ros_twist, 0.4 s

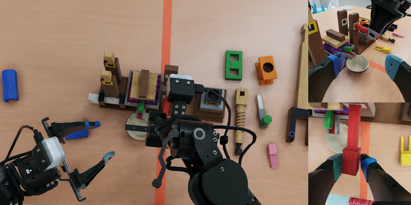R 239 -9 102, 32 20 -93, -2 -98 -22, 19. L 206 105 122, 49 -87 -7, -87 -49 -1, 54. Camera 44 4 914, 29 1 -96, 3 -100 0

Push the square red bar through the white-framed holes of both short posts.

right_twist: {linear: {x: -0.003, y: 0.000, z: -0.001}, angular: {x: 0.00, y: 0.01, z: 0.00}}
right_gripper: {position: 0.016}
left_twist: {linear: {x: 0.000, y: 0.000, z: 0.000}, angular: {x: 0.00, y: 0.00, z: 0.00}}
left_gripper: {position: 0.054}
